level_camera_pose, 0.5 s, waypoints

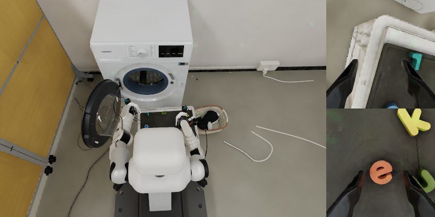R 136 1115 488, 1 89 46, 100 1 -4, 38. L -169 1086 537, 13 89 45, 89 -30 34, 40. Camera 1608, 1 89 46, 100 -1 0
R534779372501589546600501496038 L458771384513589545589470534040

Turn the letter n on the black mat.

R538777371505588546599501488039 L458771384513589544589470534040
